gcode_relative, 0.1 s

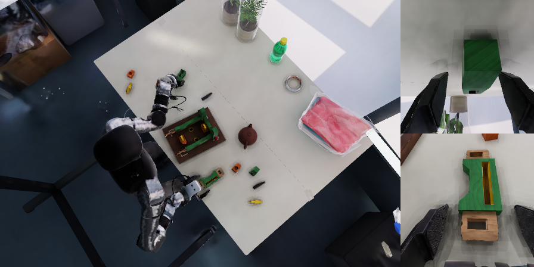R 171 -206 9, 86 -9 -49, -10 -99 0, 73. L 385 274 16, 57 22 -79, -38 93 -1, 55. Camera 107 -282 1257, 15 21 -97, 79 -61 -1

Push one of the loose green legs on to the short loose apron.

T1 G91 G1 X0.0 Y0.0 Z0.0 A0.0 B0.0 C0.0 S69.8
T2 G91 G1 X0.0 Y0.0 Z0.0 A0.0 B0.0 C0.0 S51.8
